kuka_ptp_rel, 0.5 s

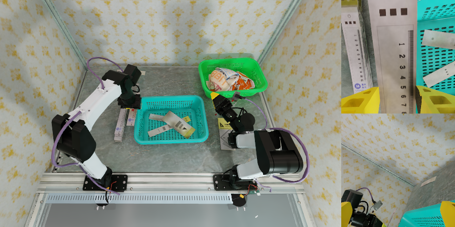R joints 1 86 16 85 -35 70, 342 -200 217, 78 59 21, 44 -27 -86, 92. L joints -19 98 90 -72 -3 -19, 323 180 158, 16 -1 -99, -6 -100 0, 34. Camera -112 3 855, 50 -1 -87, 0 -100 0

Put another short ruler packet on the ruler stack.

R: PTP_REL {A1 0.09, A2 0.14, A3 -0.03, A4 0.49, A5 0.21, A6 0.02}
R: GRIP(91.7)
L: PTP_REL {A1 9.39, A2 -3.11, A3 -10.94, A4 7.48, A5 1.21, A6 9.29}
L: GRIP(28.7)
